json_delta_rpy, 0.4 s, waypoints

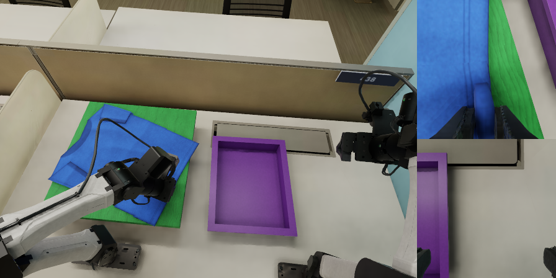R 275 -352 315, 46 1 -89, 2 -100 0, 81. L 194 145 124, 33 -29 -90, -31 -93 19, 12. Camera -92 12 858, 55 3 -84, 10 -99 3

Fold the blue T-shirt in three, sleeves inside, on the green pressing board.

{"right": {"position": {"x": 0.1, "y": 0.1, "z": 0.1}}, "left": {"position": {"x": 0.5, "y": 2.9, "z": 15.5}, "rotation": {"roll": 0.7, "pitch": 0.1, "yaw": 0.0}, "grip": 0.00}}
